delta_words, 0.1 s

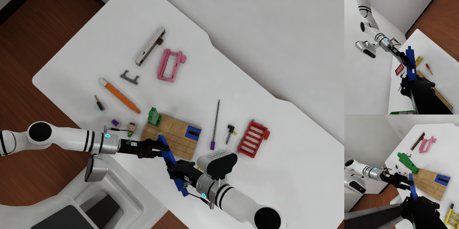R -3 704 -58, -61 73 30, 79 56 23, 12. L -30 708 -24, 90 43 -13, -44 78 -44, 38. Camera 843, 0 99 13, 100 0 0

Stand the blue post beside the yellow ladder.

R right 0 close 12 L right 0 open 12
